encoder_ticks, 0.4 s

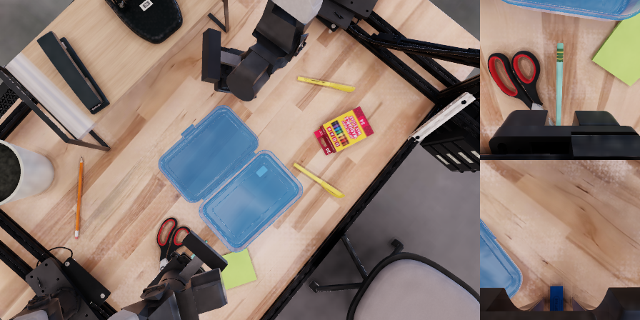R joints -8 99 44 -14 26 49, 29 -151 13, 42 34 -84, 63 -78 0, 41. L joints -25 97 55 -51 -1 -34, -146 295 44, 5 4 -100, -100 2 -4, 5. Camera -113 19 723, 3 -5 -100, -76 -64 1
1956,3174,2553,1885,2344,2604,41,1764,3154,2669,1468,2042,1664,5

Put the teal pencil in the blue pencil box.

1957,3178,2558,1878,2333,2603,41,1789,3135,2788,1379,2040,1697,0
